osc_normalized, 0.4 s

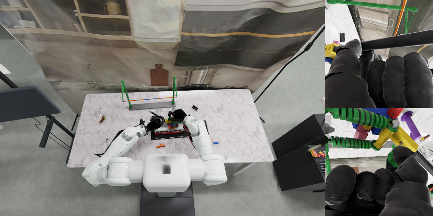R 445 -34 209, -13 82 -56, -99 -13 5, 8, tips 11 -153 191, -3 -156 181, -12 -132 120, 20 -127 119, 24 -145 107. L 428 35 245, 72 -29 -63, 13 -84 53, 8, tips -4 149 203, -2 159 188, -15 134 118, 3 130 110, 11 131 104. Camera -185 2 1382, 52 1 -85, -2 -100 -2

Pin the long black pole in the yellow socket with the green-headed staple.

[0.003, 0.018, -0.011, 0.000, 0.000, 0.000, 1.00, 0.000, 0.000, 0.000, 0.000, 0.000, 0.000, 0.000, 0.000, 0.000, 0.000, 0.000, 0.000, 0.000, 0.000, 0.000, 0.002, 0.002, -0.002, 0.000, 0.000, 0.000, 1.00, 0.000, 0.000, 0.000, 0.000, 0.000, 0.000, 0.000, 0.000, 0.000, 0.000, 0.000, 0.000, 0.000, 0.000, 0.000]
